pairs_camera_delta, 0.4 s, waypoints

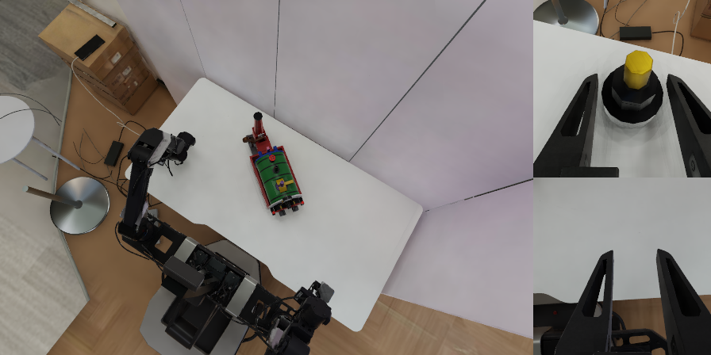R 166 355 994, 41 -34 85, 81 57 -16, 29. L -504 -116 1362, -83 -12 55, 29 -93 23, 48. Camera 1323, 0 -26 -97

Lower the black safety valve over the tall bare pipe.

R: position x=+0 y=+0 z=+0 grip=+1 | L: position x=+0 y=+0 z=+0 rotation rx=-0.2 ry=-0.2 rz=+0.1 grip=-48
